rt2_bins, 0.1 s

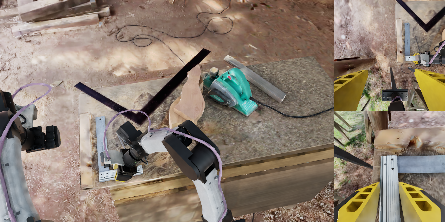R 292 74 20, -1 60 -80, 100 1 -1, 36. L 279 272 298, 45 -2 -89, 0 -100 3, 94. Camera -249 -9 1003, 62 -12 -77, -20 -98 0

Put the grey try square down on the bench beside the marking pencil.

0 128 130 128 130 128 129 255 128 128 128 128 128 128 0
